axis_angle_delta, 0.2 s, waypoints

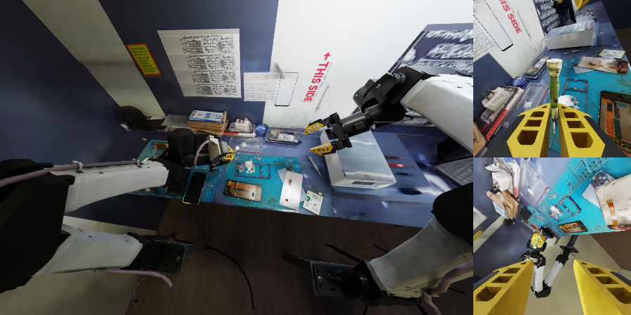R 368 -188 207, -4 77 -63, -73 -45 -51, 49. L 349 76 130, 39 -86 -33, -91 -32 -25, 7. Camera 76 5 554, 52 10 -85, 10 -99 -5

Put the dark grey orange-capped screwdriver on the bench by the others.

right position: -0.5 5.0 1.0; rotation: 0.86 0.08 0.51 10.9; gripper: 5.0
left position: 0.3 -3.0 2.0; rotation: -0.18 -0.79 -0.59 13.6; gripper: 0.0
